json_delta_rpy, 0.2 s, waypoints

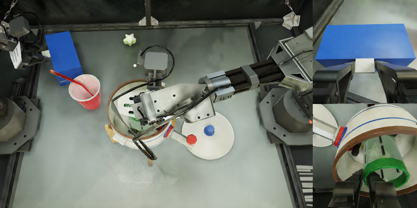R -44 -12 209, 46 -2 -89, 7 100 1, 4. L 233 359 82, 27 -66 -70, -94 -35 -3, 32. Camera -317 -14 778, 44 -1 -90, -3 -100 0

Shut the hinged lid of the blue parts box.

{"right": {"position": {"x": -3.0, "y": 1.5, "z": 0.0}, "rotation": {"roll": 0.0, "pitch": -0.4, "yaw": -4.6}, "grip": 0.00}, "left": {"position": {"x": 1.0, "y": -0.6, "z": -1.7}, "rotation": {"roll": -1.1, "pitch": 1.1, "yaw": 1.3}, "grip": 0.57}}
